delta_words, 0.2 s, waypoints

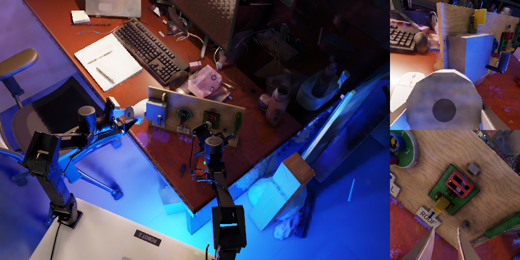R 70 1120 641, 3 46 89, 84 -49 23, 30. L -262 1133 739, 83 24 50, 54 -22 -81, 71. Camera 1244, 0 86 51, 100 0 0

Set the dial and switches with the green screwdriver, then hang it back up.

R right 3 up 4 near 4 tipnear 2 ccw 8 tipright 8 open 1 L right 0 close 41
